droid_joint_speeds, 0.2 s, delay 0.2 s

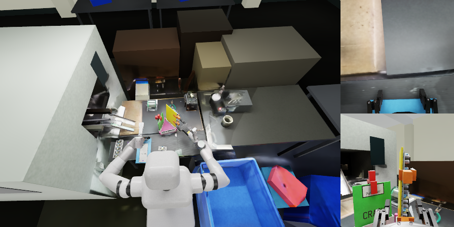R joints 8 32 -28 -82 39 -29 22, 518 -129 174, 74 62 26, 64 -77 0, 49. L joints -25 42 42 -105 -96 44 61, 469 200 14, 53 -2 -85, -4 -100 -1, 70. Camera -110 -30 1330, 53 -2 -85, -6 -100 -2

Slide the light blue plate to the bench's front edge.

[0.00, 0.00, 0.00, 0.00, 0.00, 0.00, 0.00, 0.29, -0.12, -0.04, -0.01, 0.06, -0.04, 0.05, 0.02, 0.01]
